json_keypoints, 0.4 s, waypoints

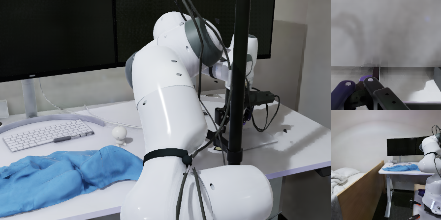R 695 -210 8, 11 5 -99, -37 93 1, 66. Camera -534 81 567, 93 -5 -36, -5 -100 0
{"arm": {"points": [681.8, -216.7, 126.7, 711.1, -250.2, 7.3, 679.4, -170.4, 8.0]}}

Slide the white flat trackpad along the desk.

{"arm": {"points": [683.8, -216.1, 128.4, 712.5, -251.8, 9.5, 681.7, -171.8, 8.9]}}
